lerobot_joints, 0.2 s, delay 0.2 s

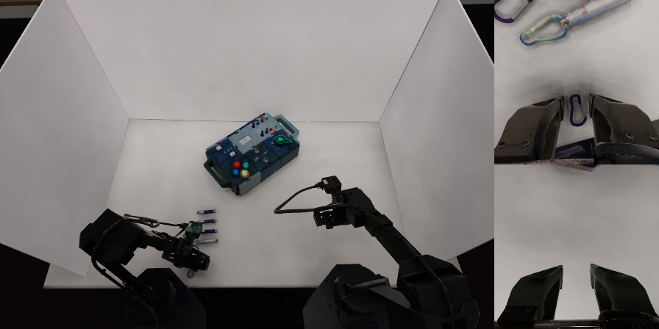R joints 9 -23 55 -1 57 0, 196 -259 154, 0 -1 -100, -17 98 -1, 30. L joints -31 4 75 -13 11 -3, 114 208 13, -2 -5 -100, -32 -95 5, 28. Camera -127 5 1078, 51 0 -86, -3 -100 -2
{"right_j1.pos": 9.4, "right_j2.pos": -22.9, "right_j3.pos": 54.5, "right_j4.pos": -1.2, "right_j5.pos": 57.3, "right_j6.pos": 0.2, "right_grip.pos": 45, "left_j1.pos": -31.0, "left_j2.pos": 4.0, "left_j3.pos": 74.5, "left_j4.pos": -13.1, "left_j5.pos": 10.8, "left_j6.pos": -2.7, "left_grip.pos": 43}

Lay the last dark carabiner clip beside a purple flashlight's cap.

{"right_j1.pos": 9.4, "right_j2.pos": -22.9, "right_j3.pos": 54.5, "right_j4.pos": -1.2, "right_j5.pos": 57.3, "right_j6.pos": 0.2, "right_grip.pos": 46, "left_j1.pos": -30.2, "left_j2.pos": 3.5, "left_j3.pos": 74.2, "left_j4.pos": -12.5, "left_j5.pos": 11.6, "left_j6.pos": -2.7, "left_grip.pos": 12}
